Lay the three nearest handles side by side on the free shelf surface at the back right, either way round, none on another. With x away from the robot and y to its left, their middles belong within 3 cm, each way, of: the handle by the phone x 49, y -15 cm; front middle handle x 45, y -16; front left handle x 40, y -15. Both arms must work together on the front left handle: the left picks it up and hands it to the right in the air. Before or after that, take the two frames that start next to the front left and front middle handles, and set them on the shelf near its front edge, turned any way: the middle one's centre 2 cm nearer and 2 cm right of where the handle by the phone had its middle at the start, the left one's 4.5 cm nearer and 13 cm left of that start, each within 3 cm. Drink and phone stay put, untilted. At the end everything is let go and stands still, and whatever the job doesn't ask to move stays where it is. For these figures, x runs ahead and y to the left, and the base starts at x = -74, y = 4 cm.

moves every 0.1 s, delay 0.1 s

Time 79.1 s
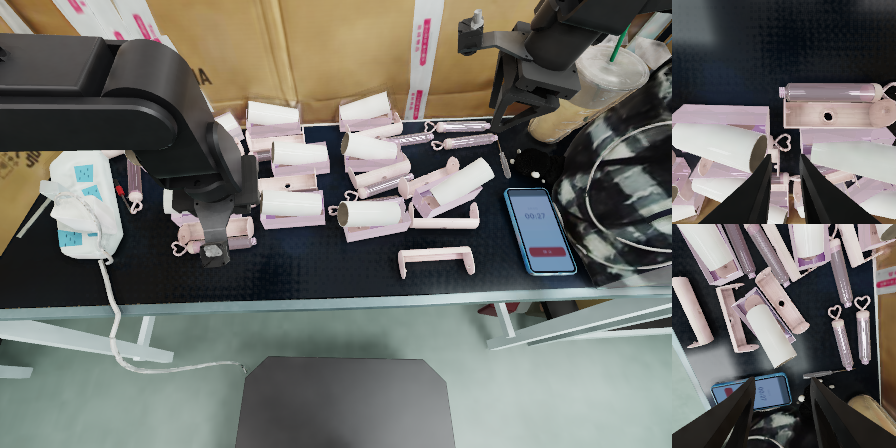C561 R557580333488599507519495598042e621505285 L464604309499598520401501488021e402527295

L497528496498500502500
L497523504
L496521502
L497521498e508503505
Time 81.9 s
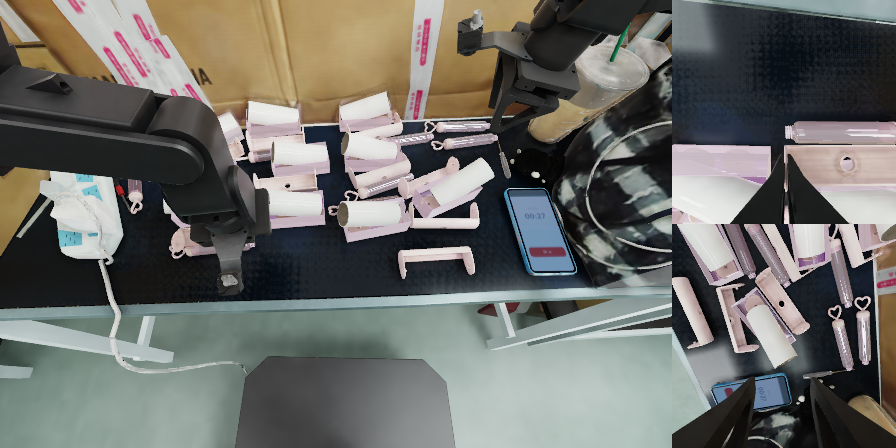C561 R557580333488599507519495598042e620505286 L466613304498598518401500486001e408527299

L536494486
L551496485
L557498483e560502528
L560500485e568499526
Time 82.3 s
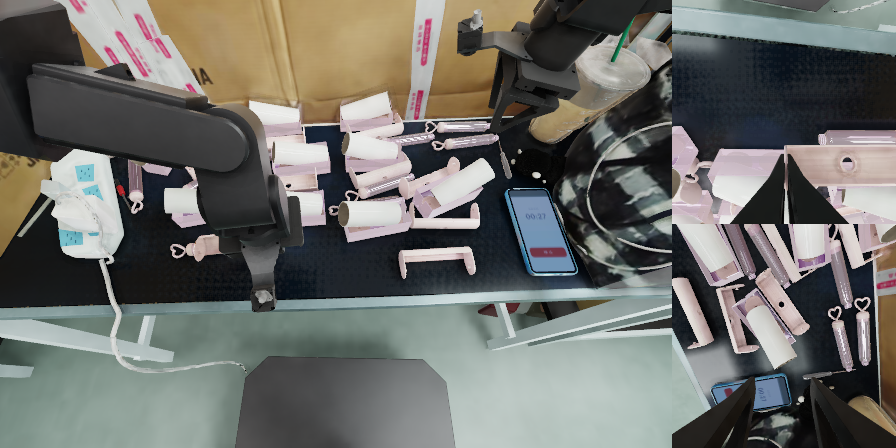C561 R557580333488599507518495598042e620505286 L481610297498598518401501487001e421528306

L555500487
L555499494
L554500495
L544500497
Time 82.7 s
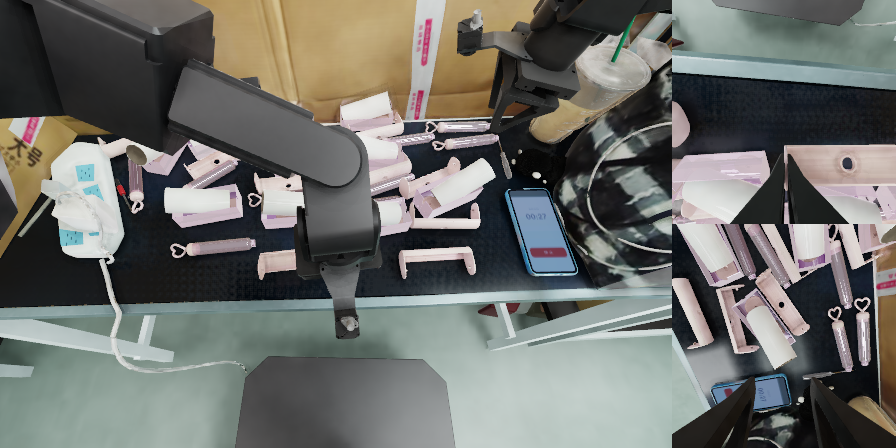C561 R557580333488599507518495598042e620505285 L504611291499598517401501488001e446528313

L535500499501499501500
L521505502
L514510505
L505515506e501519498
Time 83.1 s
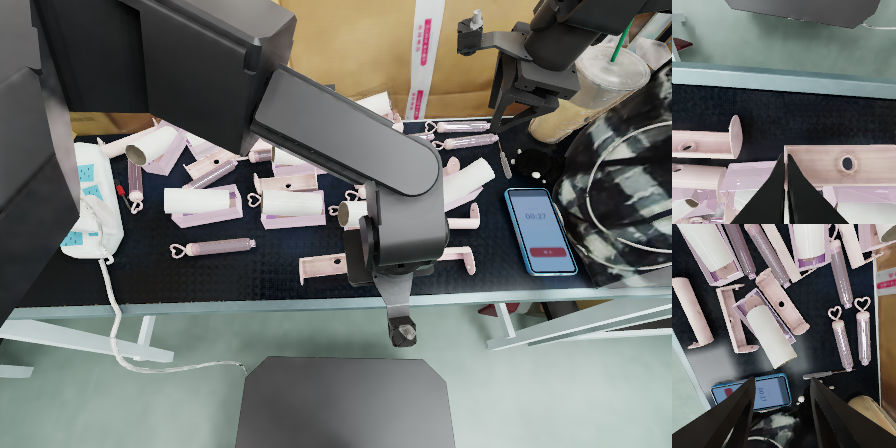C561 R557580333488599507519495598042e620505286 L517612290498598519401501488001e461530314

L501520502e496525497
L502518498
L502511502
L501504503
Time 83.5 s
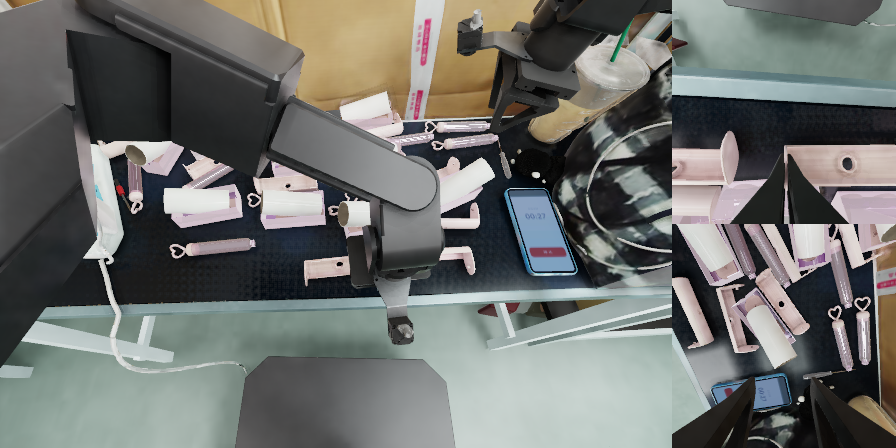C561 R557580333488599507518495598042e620505286 L517620292497598519401499488001e462536313

hold
hold
hold
L501501500499499499522
L500501499499499499522
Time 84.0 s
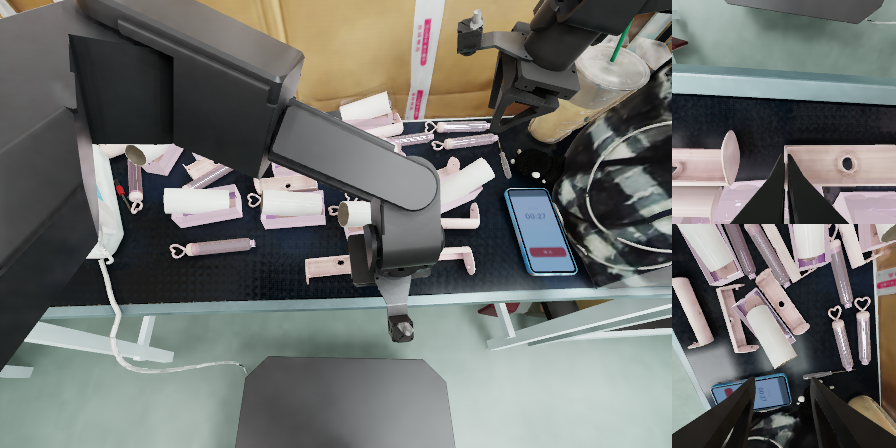C561 R557580333488599507518495598042e620505286 L518620292497598519401499489003e462537313

L499500499499499500516
L499497501
L500497502
L499497502
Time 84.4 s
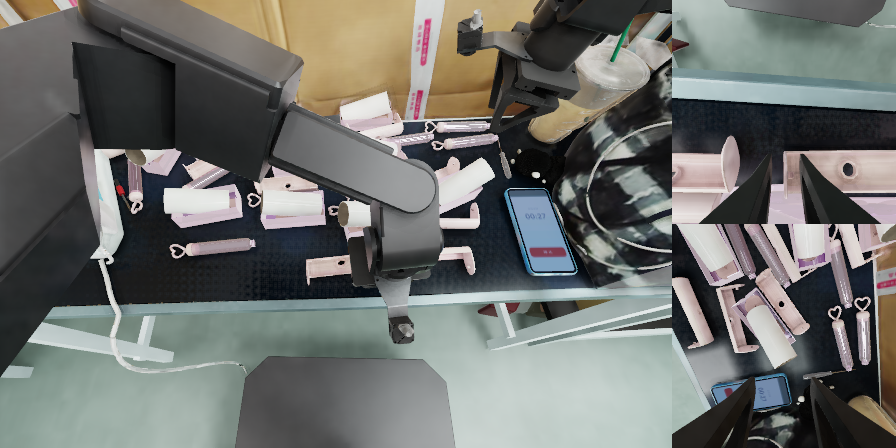C561 R557580333488599507518495598042e620505286 L518621292497598518401500488021e462538313

L499498501
L500493501
L501487501
L501480503
L501477502
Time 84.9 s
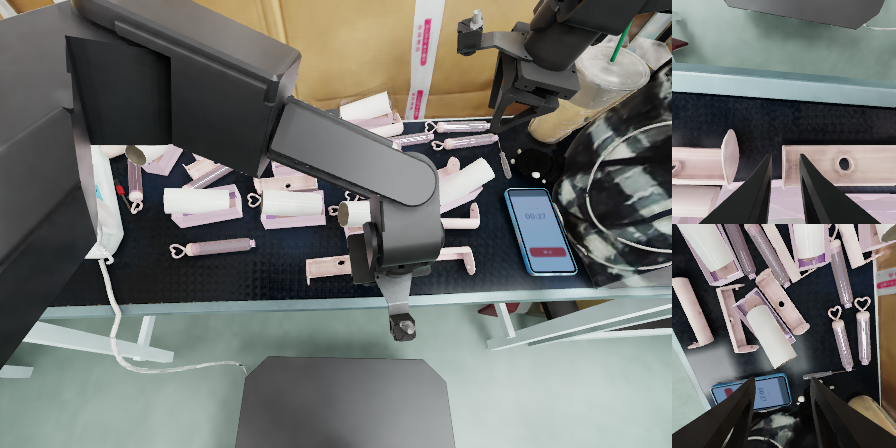C561 R557580333488599507518495598042e620505286 L518619292497598517401499486021e461536313

L501470501
L501464500
L498467503502499498500
L493474502502497498500
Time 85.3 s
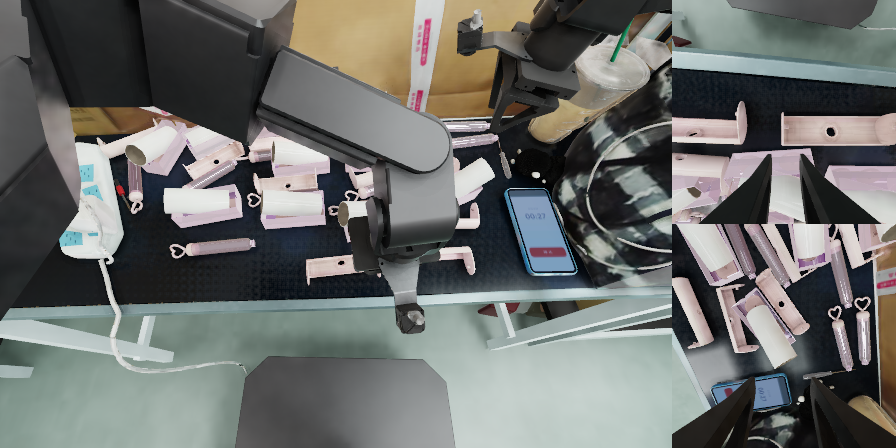C561 R557580333488599507518495598042e620505285 L518607293497598517401500486021e460527314

L479486500499491497500
L472492503499487496500e458499498
L464496502498483496505
L466497500498482495505
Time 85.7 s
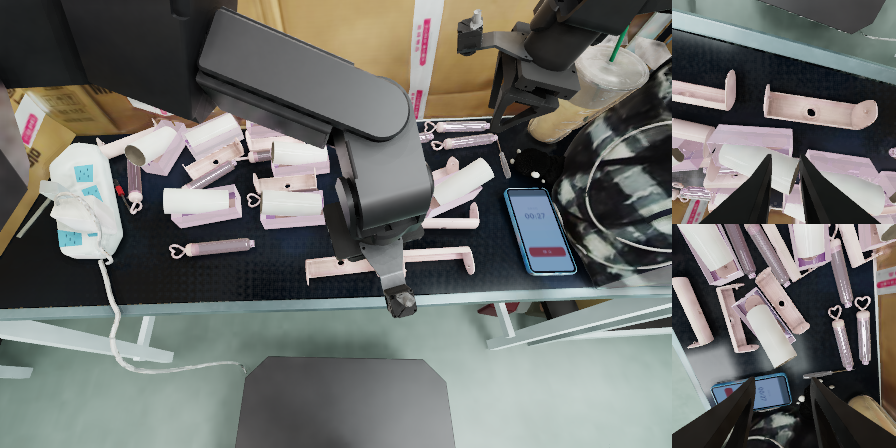C561 R557580333488599507518495598042e620505286 L510602296499598518405505469022e448522314

L465499495497483495505
L466499496497483494500
L465499496497483494500
L465499497497483494500
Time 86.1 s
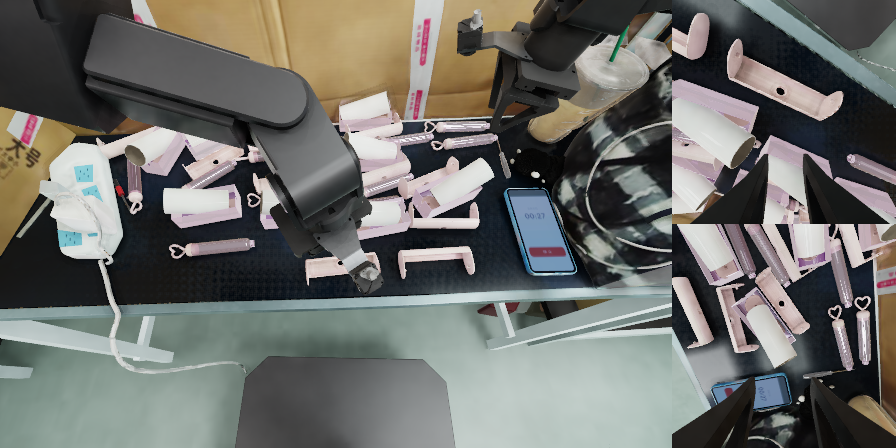C561 R557580333488599507518495598042e620505286 L496601298503599517418512444026e427523309

L466499497497483495500e454500477
L467498498498482495500e456499475
L467498498498483495506
L466499498497482494506
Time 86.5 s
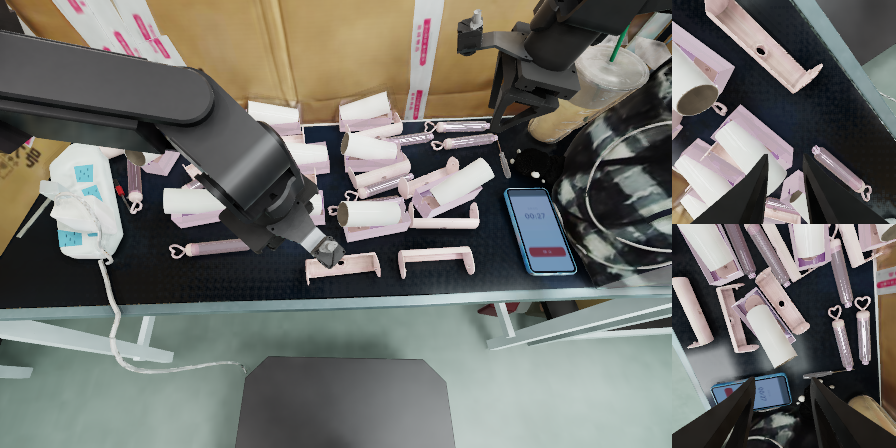C561 R557580333488599507518495598042e620505286 L482600299506599516437516424027e408524299

L466500499497482494505
L466499499498482494500
L467499499498482495500
L467499499498482495500
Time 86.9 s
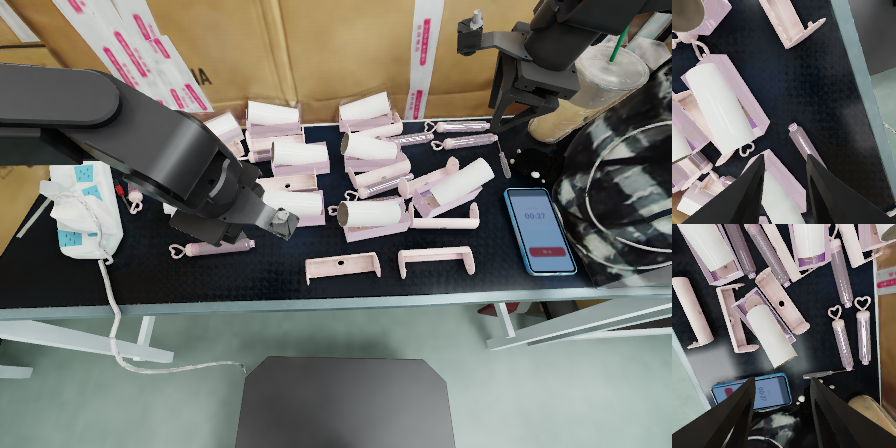C561 R557580333488599507518495598042e620505286 L467599301510598516462519409032e391523286

L468499500498482494505
L467499499498481494505
L466499501498481495505
L467499501497482495500
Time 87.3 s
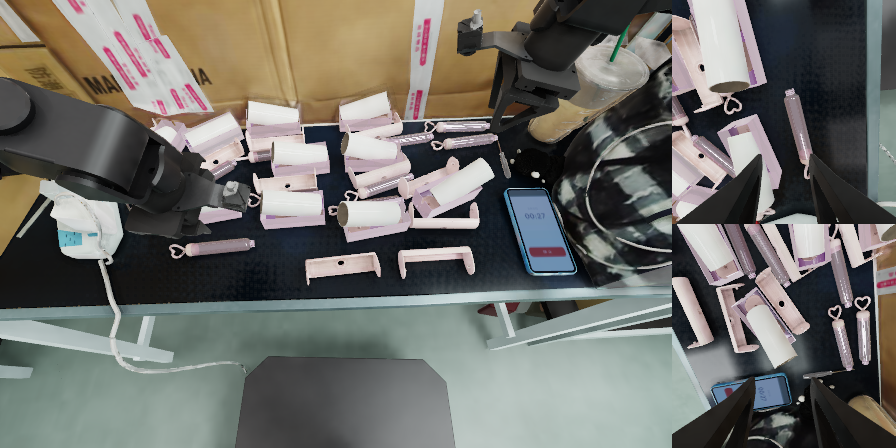C561 R557580333488599507518495598042e620505286 L454598302514597518489520403036e380522271

L472504502498484496500e485502470
L476509502498487497500e489505477
L487516499498493498500
L493517501499496500500
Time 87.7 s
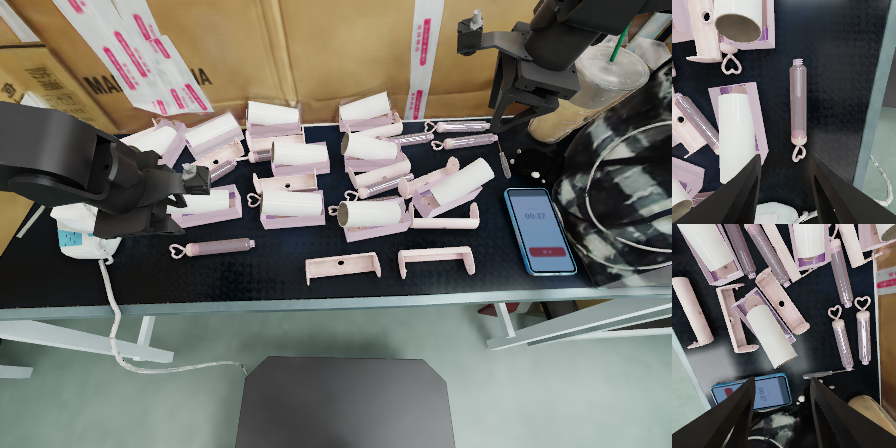C561 R557580333488599507518495598042e620505286 L444600303517597518509517402038e374522260

L498512499
L501507497
L502504498
L502503498
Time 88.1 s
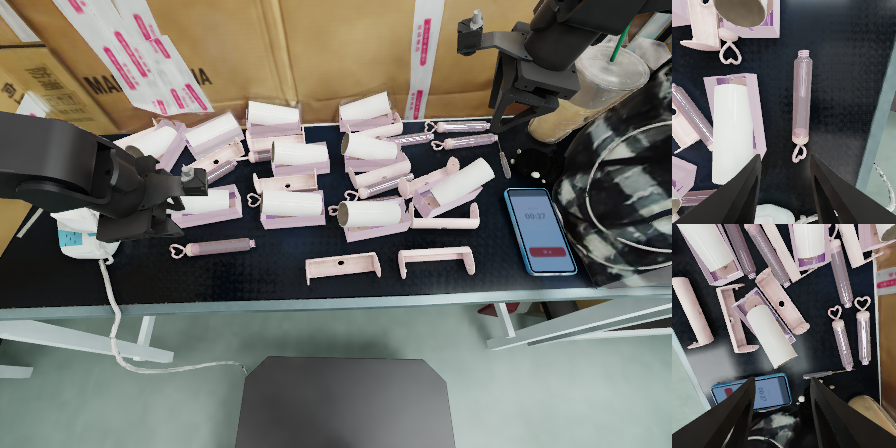C561 R557580333488599507518495598042e620505286 L442603304516597519513517402038e374523260

L502503498
L502504498
L501503498
L502502499
L502501499
L502501499
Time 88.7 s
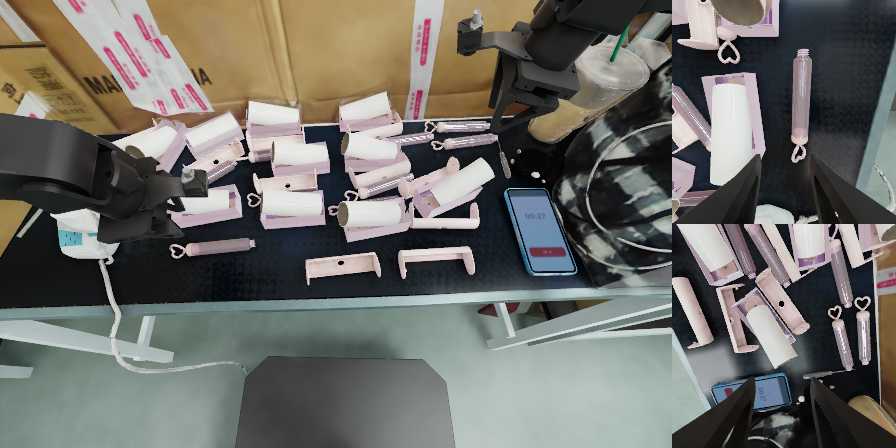C561 R557580333488599507518495598042e620505286 L442603303516597519513517402038e374523260

hold
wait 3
L500507498
L501515496
L501526491
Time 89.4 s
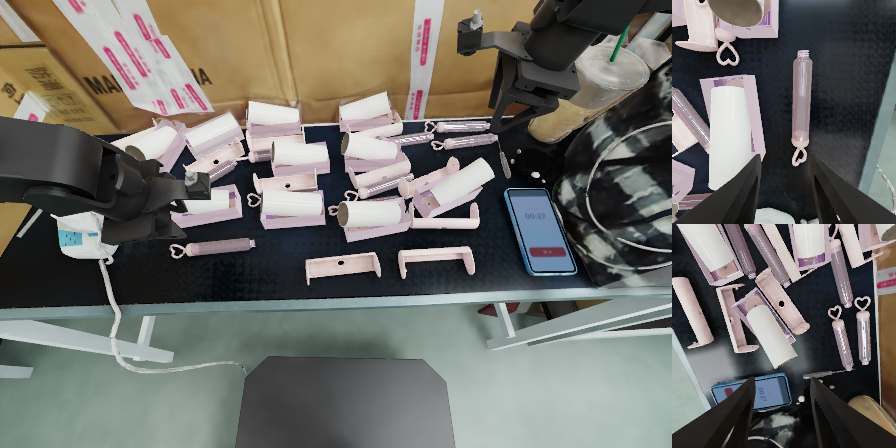C561 R557580333488599507518495598042e620505286 L443605303516597519512517402038e374524261

L502531491499501499500
L501530492
L499526497
L499520502
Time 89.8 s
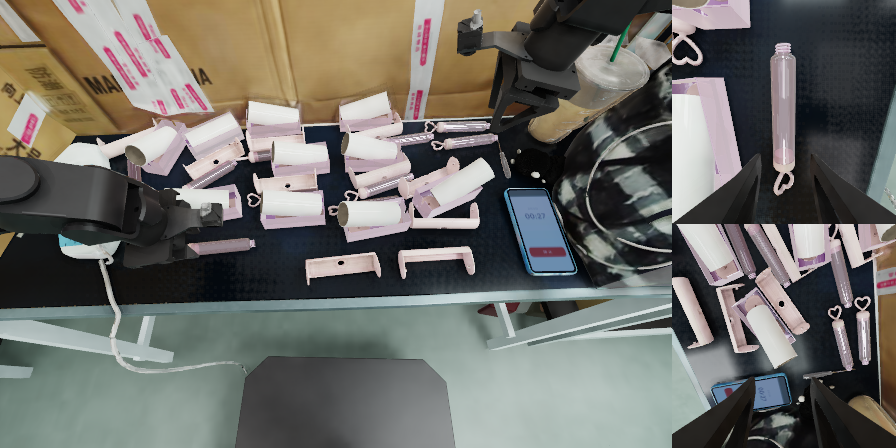C561 R557580333488599507518495598042e620505286 L444617300517597518511516402038e376529263

L498517502
L498514503
L498512503
L499506502
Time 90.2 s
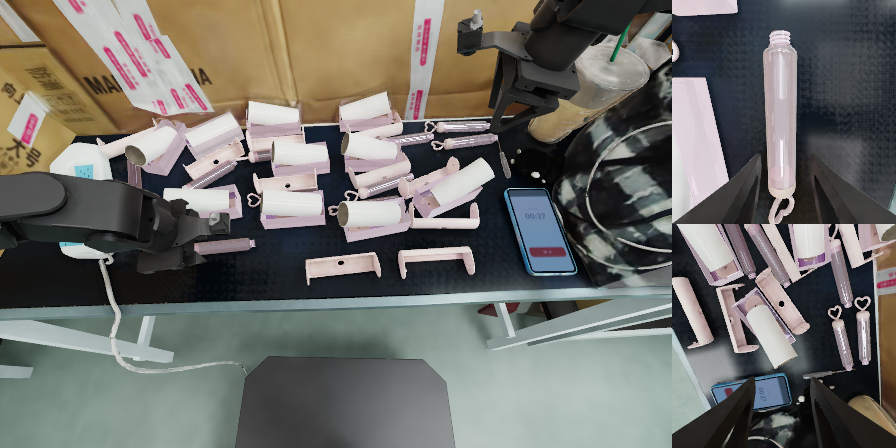C561 R557580333488599507518495598042e620505286 L443624301517597518511516402038e377532265

L499501501
L499501501
L499501502
L499501501
L499501501
L499501501
L499501501
L499501501
L499501501
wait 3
L499501501500500501462
L499501501500500501462
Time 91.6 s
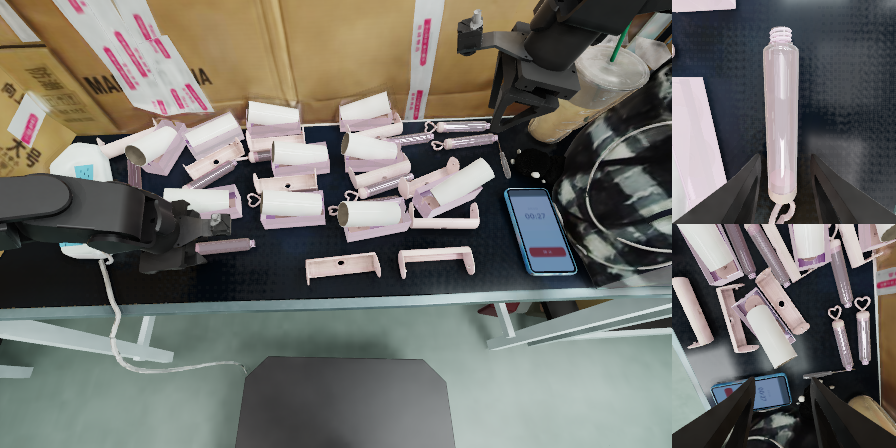C561 R557580333488599507518495598042e620505286 L443624301517597518511516402031e377533266

L499500503501499500476
L499500502501499500481
L499500501500500501481
L499500500500500500481
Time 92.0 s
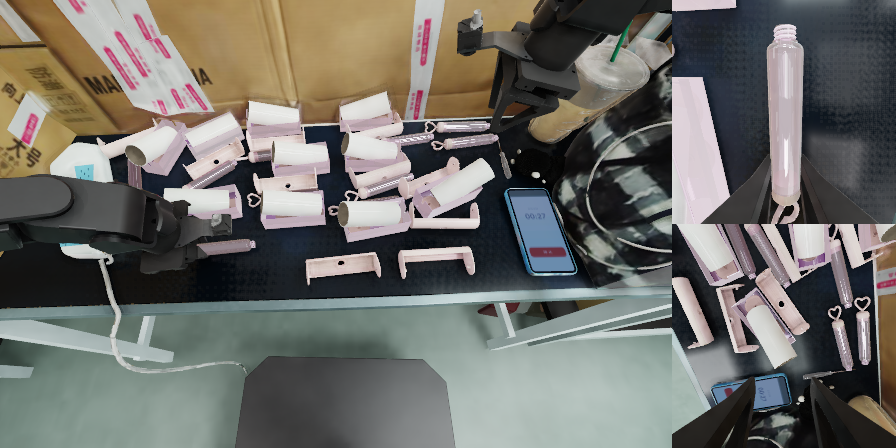C561 R557580333488599507518495598042e620505286 L443625302517597518511517402020e378533266

L500491500
L499483500
L501468500504499500490
L503455500509498500490
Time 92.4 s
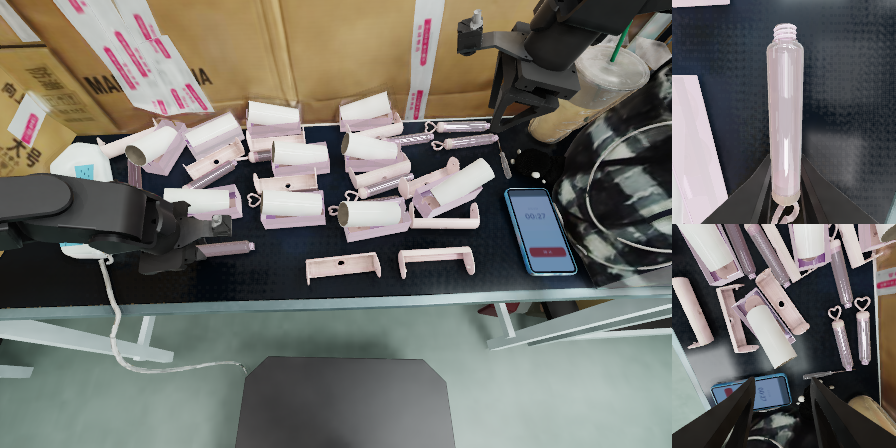C561 R557580333488599507519495598042e620505286 L443623301515597517511516402020e377532265

L508443499515498499490
L513440497519499499490
L522446498520501498490
L528453501520503498490
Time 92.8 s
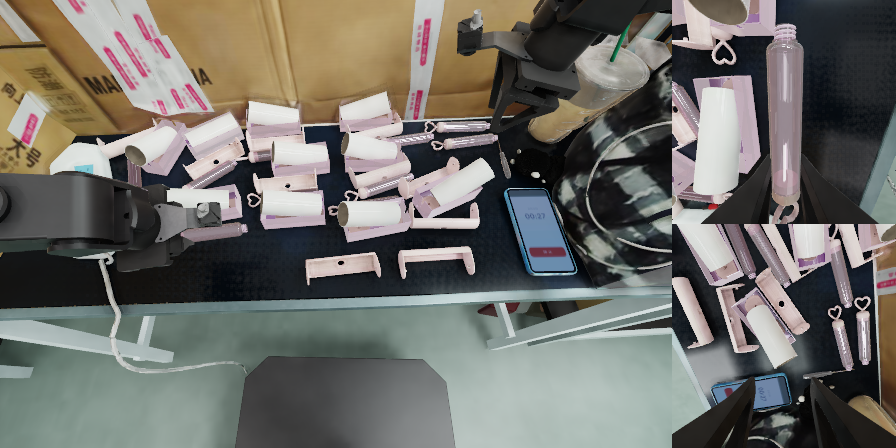C561 R557580333488599507518495598042e620505286 L445606301512592537515535407020e374528260

L536467507519505497490
L544477510519508496490e511524520
L549487509517510497490e517534528
L547490510516508496490
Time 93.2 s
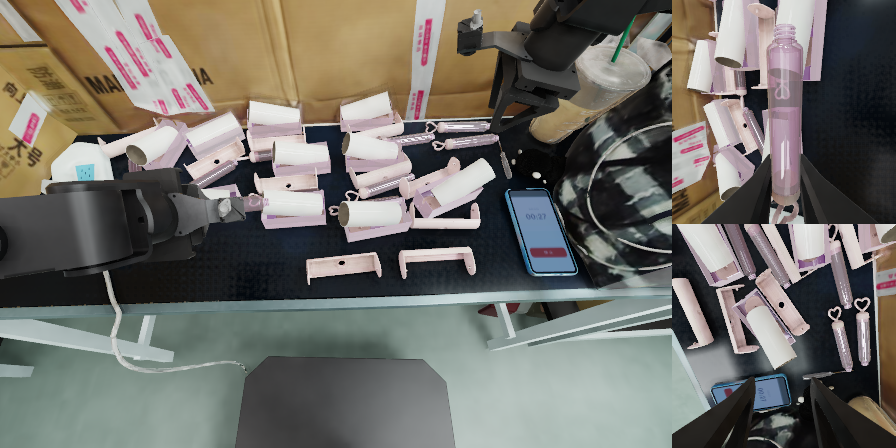C561 R557580333488599507519495598042e620505286 L457595306515577562509561421020e377533264

R493497497499501500500 L546489514517508496490
R485494495499502499500 L545491515517508497490
R472490492499502499500 L542494516516507498490
R461487487498501500500 L540495516516506499490
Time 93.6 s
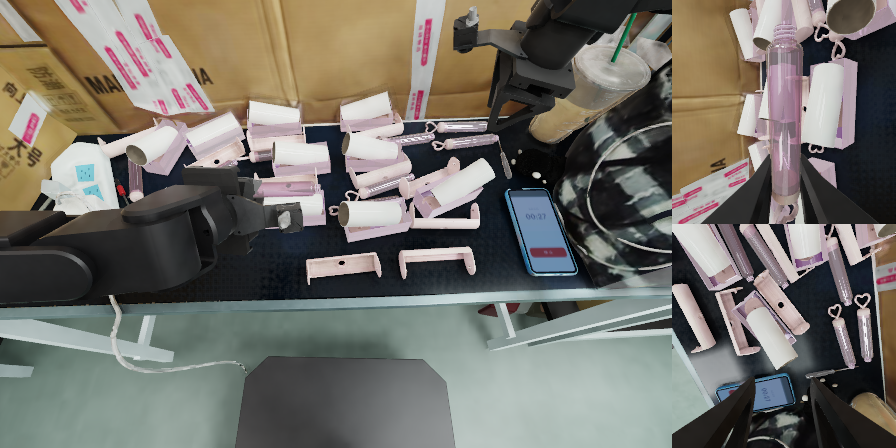C561 R555580333489599506525497597042e619505287 L476591312526557578504580440020e387546275

R459484486499500500500 L539496516516506499490
R461483488500500500500 L540498515516506499490e529528516
R462484487499501500500 L539497517517506499490e529527513
R462484487499501500500 L540497517516506498490
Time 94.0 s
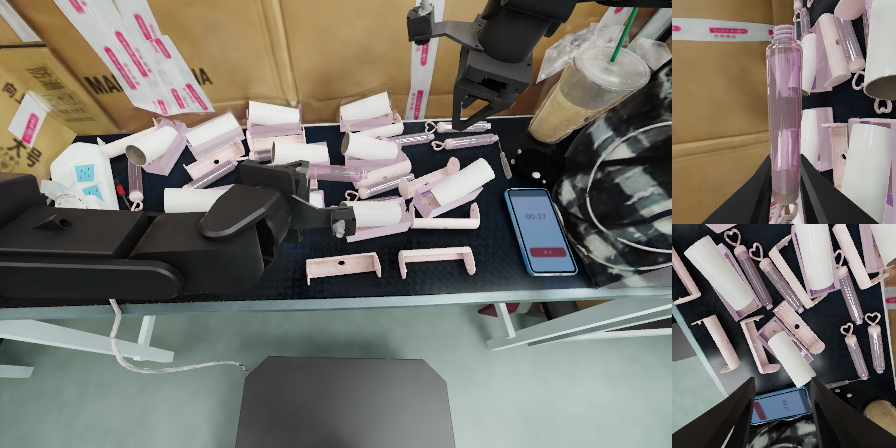C561 R541576329490599504530500595042e612503292 L493589318535535587500593463020e399556284

R468486488499500500500 L538492522518505498490
R474488490500500500500 L538493521517505499490
R486492495e486484504 L537496519516505500490
R493494496e490483501 L536496519516505499490
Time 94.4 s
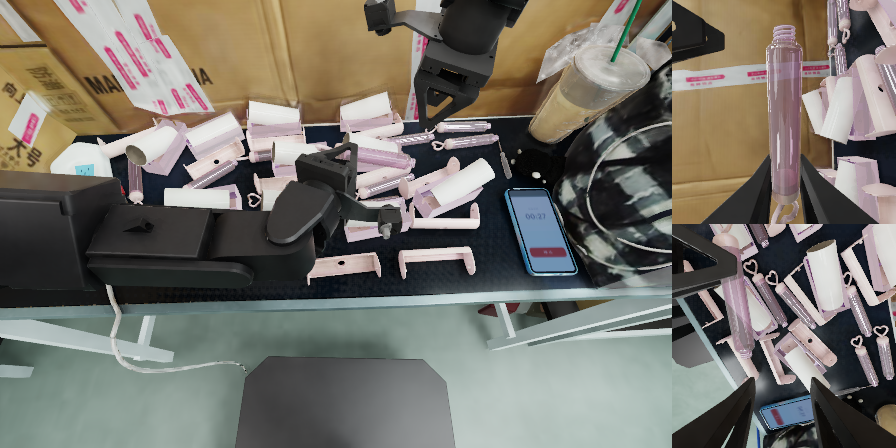C561 R530572326489599502534501594042e605501296 L509585325543510590501599489020e411564290

R501496499501498497500 L528499515512504500490e523511506
R501500497 L520501512508503501490e516509503
R499500497 L507499508504500500490
R499499498 L500495507
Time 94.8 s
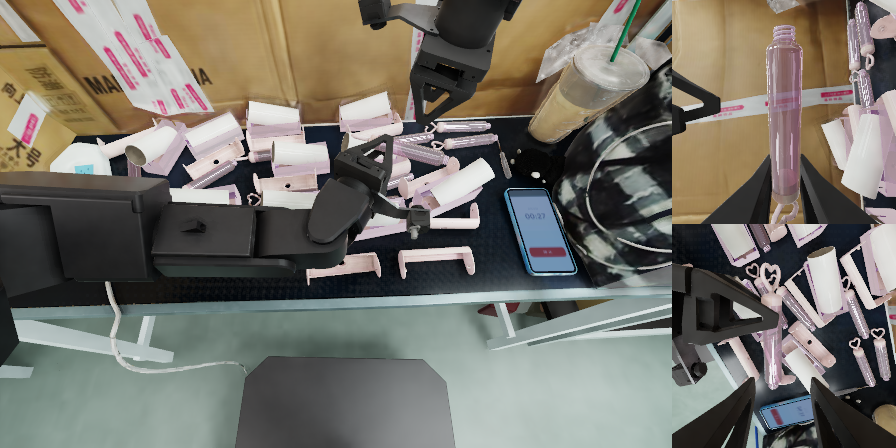C561 R530571326490599503533500594042e603497297 L521586329550496587500600504020e420569292

R499499498 L498493503
R499499498 L498493503
L498493503
L499495502
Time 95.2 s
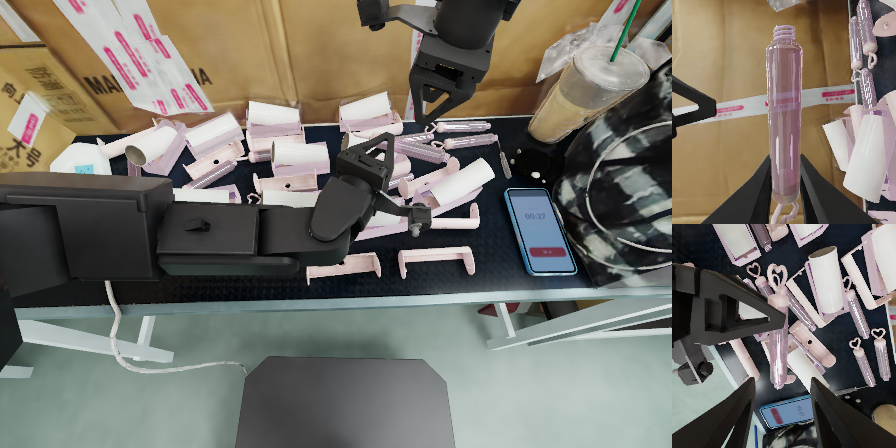C561 R529571326490599503532500595042e603497297 L521586330549496587500600505020e421569293

L499496501
L499497501
L499497501
L499499501
hold
R500508500
R499516499
R499526498
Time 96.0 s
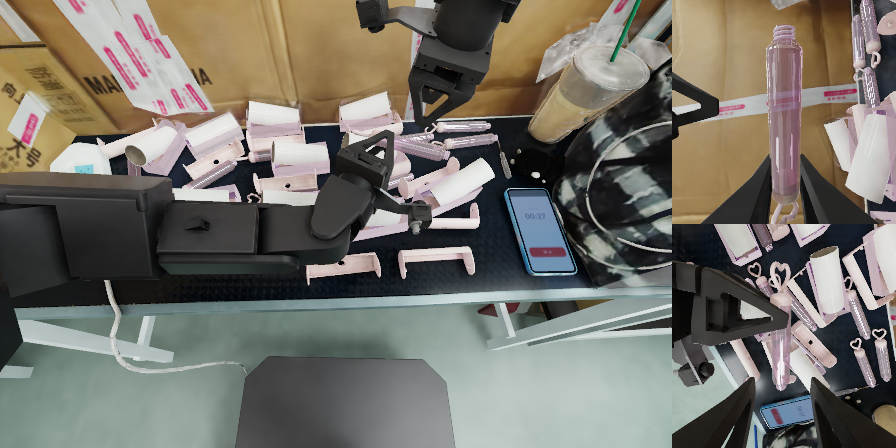C561 R529572326490599504532500595042e603498297 L521585330549495587500600505020e421569293

R499533496
R500531496
R500525498
R500521501
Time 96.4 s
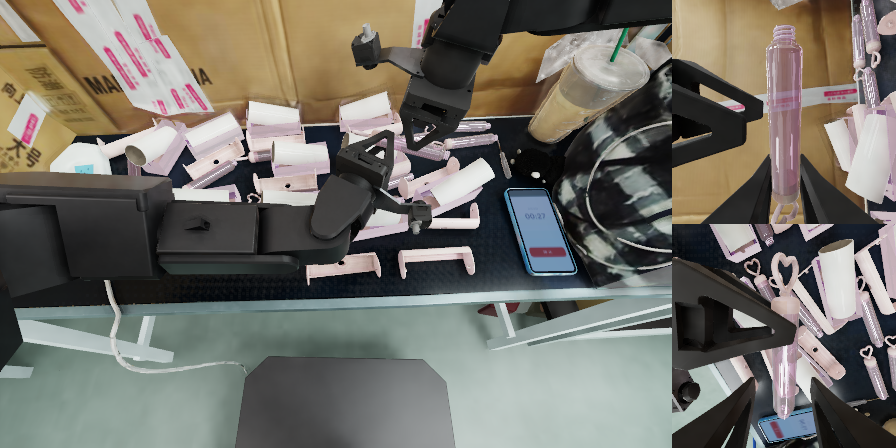C561 R528582325491600503531500595042e601502299 L521585330549495587500600505020e421569293

R501521500
R502514501
R502507502
R502503504
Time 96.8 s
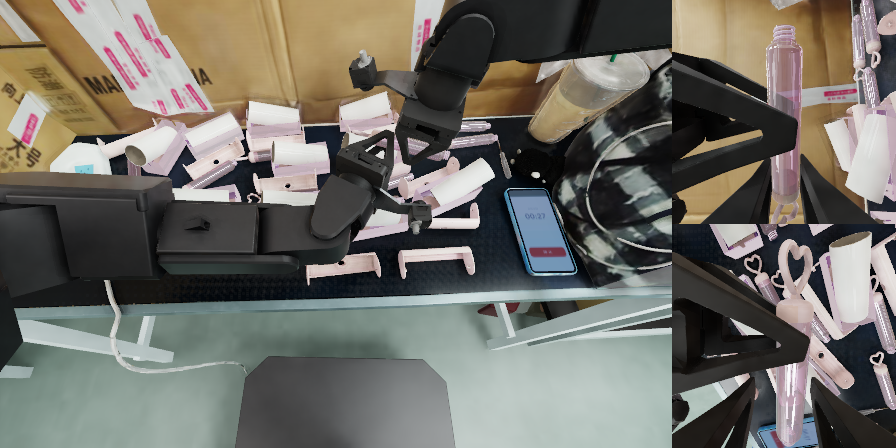C561 R528587324491600502531501595042e600505301 L521585330549495587500600505020e421569293

R501503504
R501502502
hold
hold
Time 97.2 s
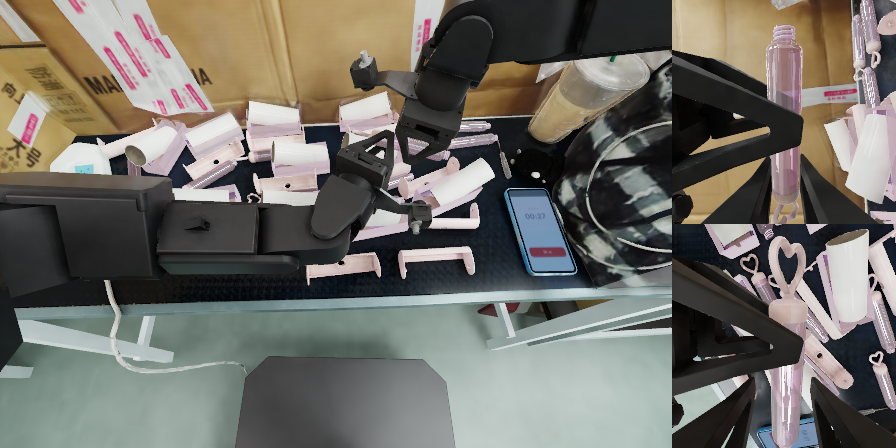C561 R529588325491600503531500595042e600506301 L521585330549495587500600505020e421569293

hold
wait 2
R500500500500499501460
R500500500500499501460
R501500500499500500473
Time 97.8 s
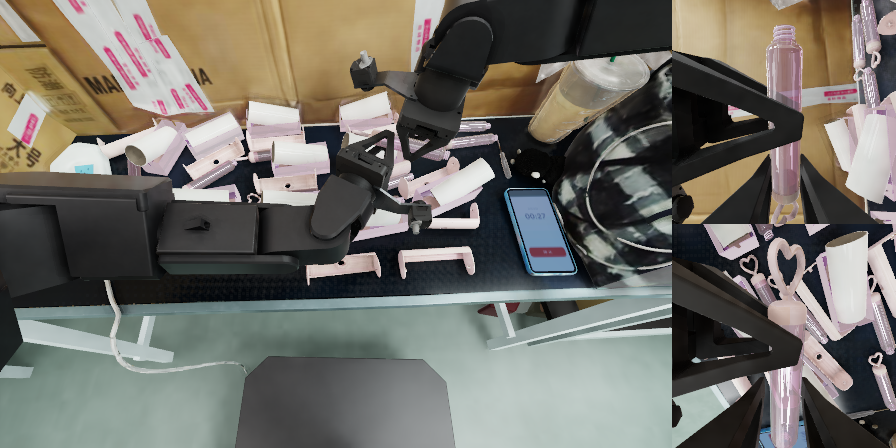C561 R528588325490599503531500595024e600506301 L521585330549495587500600505020e421569293

R501500498499500500481
R500500499500500500481
R500500499500500500481
L500499500500500500521
L500499500500500500521
L500499500500500500519
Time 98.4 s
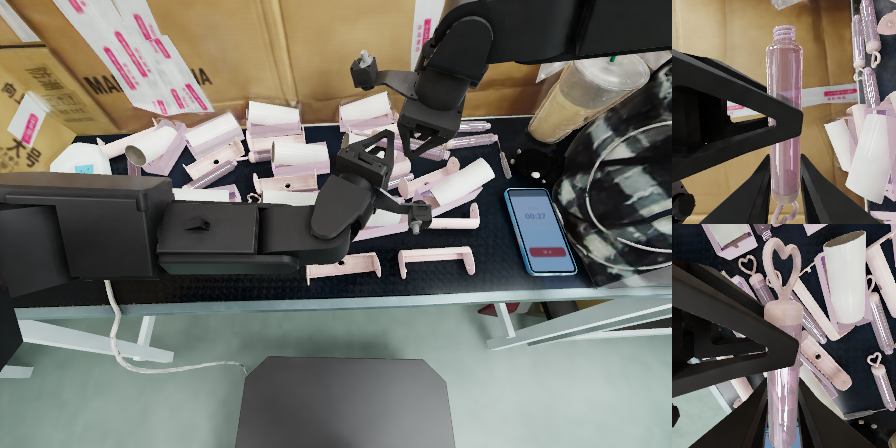C561 R529588325490599503531500595020e600506301 L521585330549495587500600505029e421569293

hold
hold
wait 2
R504498507 L496500493
R508497514 L492500486
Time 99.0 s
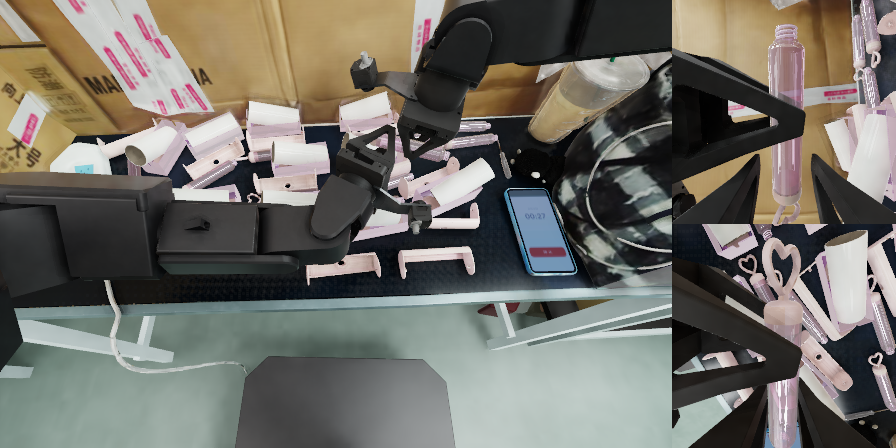C561 R528588325490600503531501595020e600506301 L521585330549495587501600506039e420569292

R518498527501500500490 L485503473
R527500536501499500490 L478507464
R543506542501497499490 L471507462497502500500
R551510539501493498490 L465505467497502500500
